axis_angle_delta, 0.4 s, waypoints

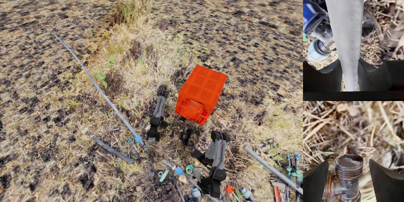R 178 -181 28, 28 20 -94, 60 -80 1, 68. L 225 386 99, 36 -9 -93, -92 -18 -34, 22. Camera 557 176 1324, -42 -42 -81, -71 70 0

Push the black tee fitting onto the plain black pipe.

right position: 0.0 0.0 -0.5; rotation: -0.22 0.88 -0.42 0.3; gripper: 6.8
left position: 0.1 0.1 0.2; gripper: 0.0
